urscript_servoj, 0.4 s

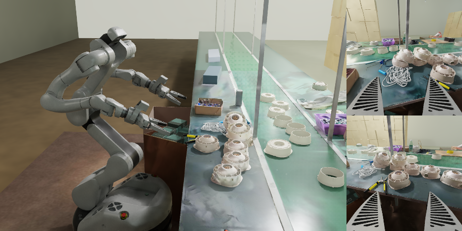R joints -105 -17 13 -157 12 -37 23, 379 -135 144, 78 44 -44, 49 -87 -1, 119. L joints 129 -4 -8 -164 -5 17 -5, 337 265 184, 93 1 -37, 2 -100 0, 119. Camera 970 -1673 824, -32 88 -34, 94 34 0
servoj([-1.8286, -0.2945, 0.2338, -2.7440, 0.2035, -0.6463, 0.3966]) # right
rq_move(2) # right
servoj([2.2428, -0.0780, -0.1431, -2.8612, -0.0898, 0.3016, -0.0959]) # left
rq_move(3) # left

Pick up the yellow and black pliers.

servoj([-1.6137, -0.3673, -0.0113, -2.7116, 0.1321, -0.8403, 0.2849]) # right
rq_move(3) # right
